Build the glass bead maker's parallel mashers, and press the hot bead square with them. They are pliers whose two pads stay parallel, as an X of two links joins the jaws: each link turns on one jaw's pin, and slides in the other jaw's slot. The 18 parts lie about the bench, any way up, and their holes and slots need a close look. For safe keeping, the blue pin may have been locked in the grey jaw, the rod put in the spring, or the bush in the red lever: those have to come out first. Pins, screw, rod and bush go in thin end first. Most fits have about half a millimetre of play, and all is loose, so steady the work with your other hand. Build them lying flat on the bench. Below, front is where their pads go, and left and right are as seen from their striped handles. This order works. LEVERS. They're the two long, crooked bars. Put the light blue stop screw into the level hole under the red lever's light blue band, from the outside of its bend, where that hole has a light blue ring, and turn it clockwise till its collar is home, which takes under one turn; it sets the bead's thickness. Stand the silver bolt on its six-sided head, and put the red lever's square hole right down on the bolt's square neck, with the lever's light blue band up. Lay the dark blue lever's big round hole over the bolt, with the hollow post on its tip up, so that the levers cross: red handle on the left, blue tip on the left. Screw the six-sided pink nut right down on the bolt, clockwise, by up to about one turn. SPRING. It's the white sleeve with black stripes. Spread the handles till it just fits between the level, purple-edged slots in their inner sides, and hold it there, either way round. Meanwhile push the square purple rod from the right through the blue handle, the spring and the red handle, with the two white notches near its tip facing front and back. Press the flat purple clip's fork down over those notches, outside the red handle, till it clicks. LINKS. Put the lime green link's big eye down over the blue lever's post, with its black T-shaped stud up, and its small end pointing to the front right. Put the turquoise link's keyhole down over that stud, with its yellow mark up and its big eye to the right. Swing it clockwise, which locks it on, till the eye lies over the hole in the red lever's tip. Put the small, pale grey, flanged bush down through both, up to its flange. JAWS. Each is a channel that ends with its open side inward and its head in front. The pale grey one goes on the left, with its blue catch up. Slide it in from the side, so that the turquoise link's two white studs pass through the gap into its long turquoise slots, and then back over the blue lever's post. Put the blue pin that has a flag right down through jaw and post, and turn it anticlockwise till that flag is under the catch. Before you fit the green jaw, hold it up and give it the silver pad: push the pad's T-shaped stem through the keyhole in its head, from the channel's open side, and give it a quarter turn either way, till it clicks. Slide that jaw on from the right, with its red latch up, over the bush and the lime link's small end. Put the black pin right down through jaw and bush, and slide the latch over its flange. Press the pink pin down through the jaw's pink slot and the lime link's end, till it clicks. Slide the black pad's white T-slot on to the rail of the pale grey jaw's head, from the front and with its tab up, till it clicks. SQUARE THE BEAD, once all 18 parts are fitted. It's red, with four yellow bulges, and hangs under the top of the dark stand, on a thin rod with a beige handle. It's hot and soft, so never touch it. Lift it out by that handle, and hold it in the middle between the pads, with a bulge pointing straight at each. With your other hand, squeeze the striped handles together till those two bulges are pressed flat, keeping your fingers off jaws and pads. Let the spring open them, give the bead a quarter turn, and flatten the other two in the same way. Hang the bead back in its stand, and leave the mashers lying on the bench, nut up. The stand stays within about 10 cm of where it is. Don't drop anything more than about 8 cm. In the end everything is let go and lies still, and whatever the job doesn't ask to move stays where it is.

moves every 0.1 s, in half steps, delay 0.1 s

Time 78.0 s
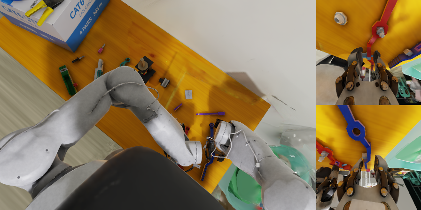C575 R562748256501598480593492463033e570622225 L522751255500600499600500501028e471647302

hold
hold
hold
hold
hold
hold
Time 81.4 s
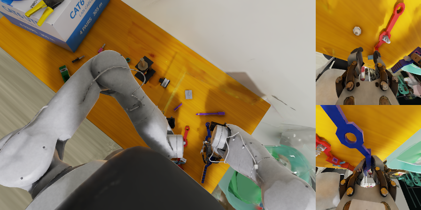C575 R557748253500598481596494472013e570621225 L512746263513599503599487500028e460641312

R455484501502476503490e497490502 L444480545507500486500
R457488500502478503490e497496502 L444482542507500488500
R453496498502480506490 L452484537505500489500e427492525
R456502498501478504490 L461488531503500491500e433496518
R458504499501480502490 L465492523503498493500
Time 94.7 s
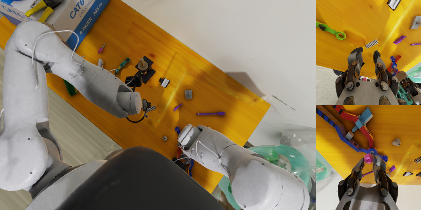C575 R530745268500600499420500560024e552611236 L483741310520596520598480500028e417626322

R495502511501488502490
R499504510500488500490
R498504508499488498490e507514500
R501502504499492498490e516514494
hold
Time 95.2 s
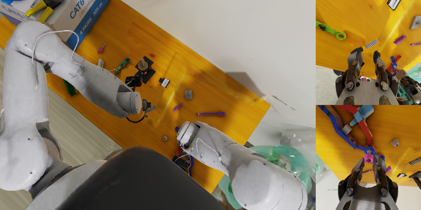C575 R529745271500600500414500551024e553614236 L483741310520596520598480500028e417626322

hold
hold
hold
R502510499498500501508
R502518499
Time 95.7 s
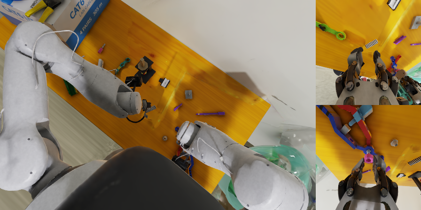C575 R528745271499600499414500551024e554615236 L483741310520596520598480500028e417626322

R502516499
R500512500e514518496
R501512502e516520494
R498512501
R499508498
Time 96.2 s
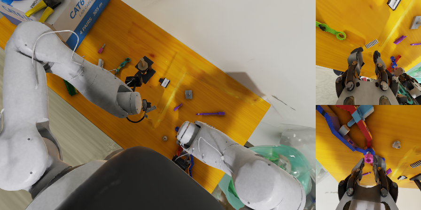C575 R529749271499600499414500551025e556619235 L483741310520596520598480500028e417626322

R500510500
R500512500
R502508499
Re508506497
Re508506497
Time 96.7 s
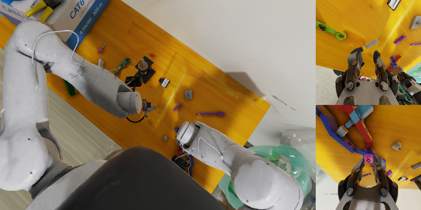C575 R529751271499600499414500551025e556621236 L483741310520596520598480500028e417626322

hold
hold
hold
R500504500501500502500
R499508498
R499506498
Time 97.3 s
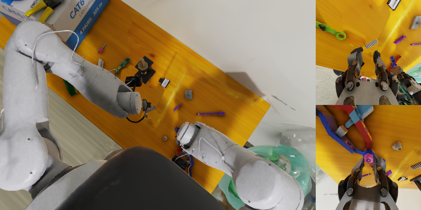C575 R528751271499600499414499551025e557622235 L483741310520596520598480500028e417626322

R502504499
R502504499
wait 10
R501502497500532500500
R501502497503564501500
R499502498503574501500
R496502498500574500500
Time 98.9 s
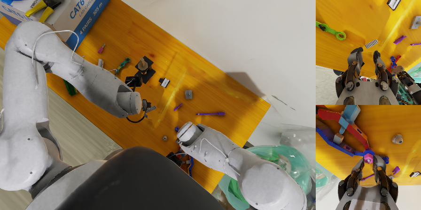C575 R529751271499600501433499575025e561625233 L483741310520596520598480500028e417626322

R496502498500574500500
R496502498501574502500
R496502498501574502500
R496502498499574503500e522538478
R498502497499574503500e522542476
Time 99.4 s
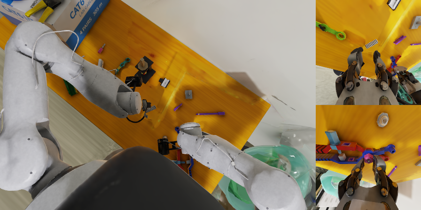C575 R529751271501600502497498600025e566632229 L483741310520596520598480500028e417626322

R496502498499576503500
R496502498498576501500
R497502499498574501500
R497502499501574502500e515544476
R497502499501574502500e514548471
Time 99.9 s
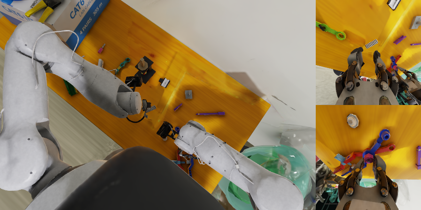C575 R530752270502600502563497578025e570641224 L483741310520596520598480500028e417626322

R492502496499576503500
R493502497499576503500
R494502499499574503500
R497502499499574503500
R496502498499574503500
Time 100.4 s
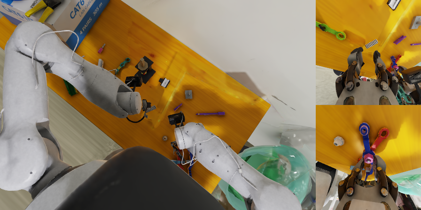C575 R529752270503600500598497518025e572651218 L483741310520596520598480500028e417626322

R496502498501576502500e499554467
R496502501501574502500e495560465
R501504497501576502500
R493502500499544503500
R513502498498560494500e491392566
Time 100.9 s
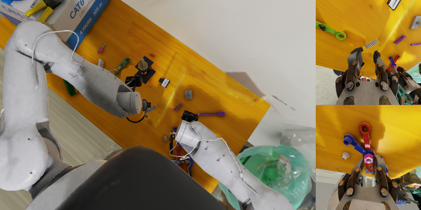C575 R526752270498600500592502461025e572657214 L483741310520596520598480500028e417626322

R529502500498582489500e490412550
R533502499498586489500e491434537
R534502497495582489500e495458521
R533502495495576489500e500480507
R530500494496568491500e503494501
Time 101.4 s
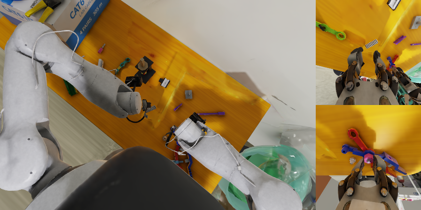C575 R525752270497600500567502426025e571646222 L483741310520596520598480500028e417626322

R517500493497556495500
R509500496498544497500
R500500500500538500500e497490507
R498500501500538500500e495480511
R504500499501520497500
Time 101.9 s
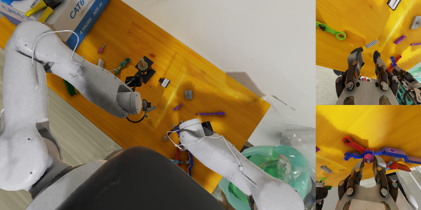C575 R527752270500600498527499404025e572645221 L483741310520596520598480500028e417626322

hold
hold
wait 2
R503500501499516503500
R500500500499532506500
R500502500498522504500
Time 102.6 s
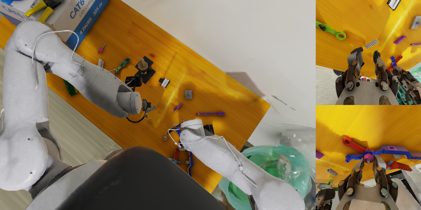C575 R528752270499600498514499401025e572644222 L483741310520596520598480500028e417626322

hold
hold
hold
hold
R499500498500500500514 L528504498503516498500
L553508496508530497500
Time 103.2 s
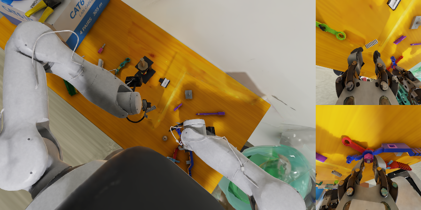C575 R528752270498600498508498400027e572645221 L484741310521596520598479498028e418626322

R500498500500500500511 L562510495509536499500
R500494500 L560512493511536498500
R501472502504500499500e508468502 L563510497512536497500
R501452502509500499500e516454494 L563512494511538498500
R505454504523500494500 L564512495512538499500e549512494
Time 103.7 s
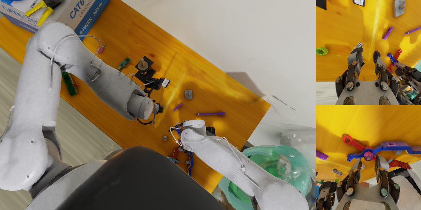C575 R527749270498600500507500400039e573642220 L500743309530593520591478465028e432627322

R502464503534500494500 L564510498512536499500e548512492
R499468496535498495500 L566510494509534496500
R498470494534500494500 L567510496511536495500
R498482494519500497500 L564512498511536498500
R497496492 L565510497512538499500
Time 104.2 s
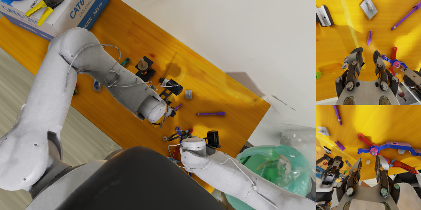C575 R528741271504596528508528404039e580637213 L516746307539590517573480435028e445628320

R500498500 L567508499513536498500
L565510497512536497500e544510483
L564510498512536497500e538514482
L564512495511536498500
L566510494511538498500
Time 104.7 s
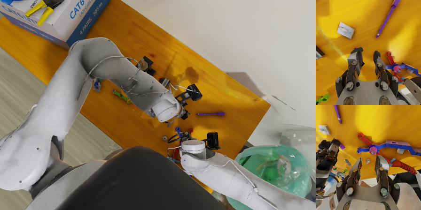C575 R528741271503596529508529405039e580637212 L533748306546588511546487412029e458630315

L564512498512536497500
L537508502508520497500
L531508499506518498500
L535508498507522500500
L538506496507520500500
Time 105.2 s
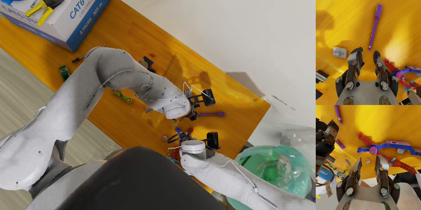C575 R528740271503596529508529405039e580637212 L546750305550586505523493403029e466632310

L523506499504512499500e507514493
L519506499504512499500e504516495
L521504498502510499500
L521502498502510499500
L517502496502510499500
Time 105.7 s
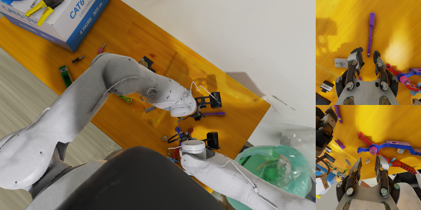C575 R528740271503596529508529405039e580637212 L552751305551586502511496401029e470634307

L513504498503508501500
L512504499503506501500
L512504497502508499500
L511504498502508499500
L507502500
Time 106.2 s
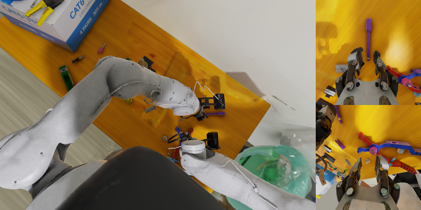C575 R528740271503596529508529405039e580637212 L555752304552585500504498400029e472636305

hold
hold
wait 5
L506512498502500499494
L512520499503502501494
L511522498
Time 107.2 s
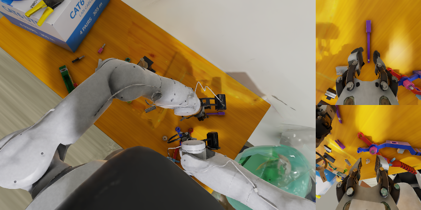C575 R528740271503596529508529405039e580637212 L557753304552585500502499400025e473637303

L510516501
L507514500500500500495
L507512500500500500495
L508512502
L507512500
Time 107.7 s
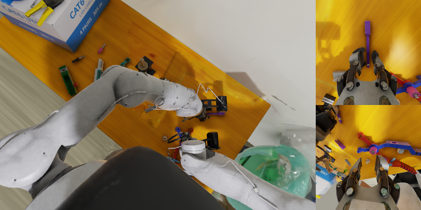C575 R528740271503596529508529405039e580637212 L559757304552585500501499400019e475642300

L506512501
L503508501
L501502502500500500482
L500500500500500500482
L500500500500500500493
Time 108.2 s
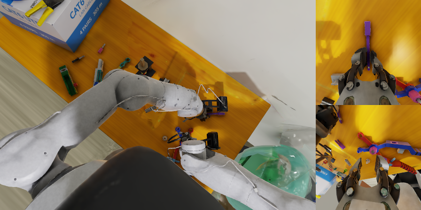C575 R528740271503596529508529405039e581637211 L560759304552585500501499400008e475644299

L500500500500500500494
L500500500500500500494
L500500500500500500494
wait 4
R526496495496506512500
R550492493494510523500
R573490497495514528500
R574488496494514531500
R578488494493516529495
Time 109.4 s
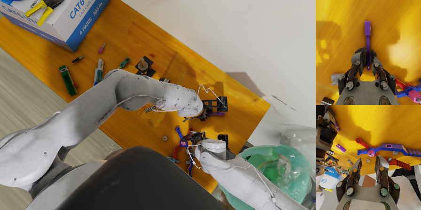C575 R536739269487596525498525403039e586635202 L560759304552585500501499400008e475644299

R578488494493516529495e519506439
R576488495494516531495e513510448 L499474498
R576490495492516532500 L496450498
R573492494493514529500 L482446483506510506494
R572492495493516526500 L462458465512518511494
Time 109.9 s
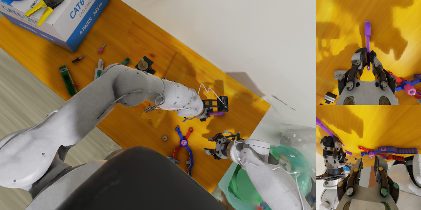C575 R554735267463590521480514403034e590635189 L559754303551586500500500400008e475639301

R547496495495510518500 L469476468509514511494
R544496497496508515500 L469480468508514512494
R544494494495510521500e497494517 L462476458512520514494e501460502
R541498497496508515500e496488522 L472478461508518512494e499470503
R522502497 L483474456504514509494
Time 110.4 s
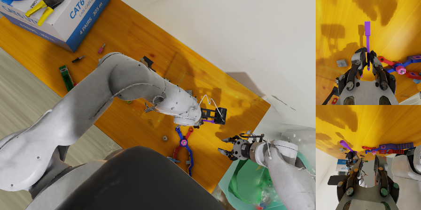C575 R566733265448582521469505405034e590635189 L549748294541591502484509402008e476627302

R504502499 L481466450506514513494
L485468445504514514494
Re497480517 L499466448501512512494
Re496476519 L507466450499508510494
L512468453497506507494
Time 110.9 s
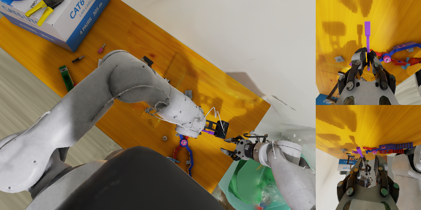C575 R568733265447582521468504405034e590633191 L545741282529596501472509404008e479619299

L510474462499506506494e502496496
L507484478e498502504
Re496476519 L511488481496500501494
Re494474523 L509488484495498503494
R503500498 L512486485
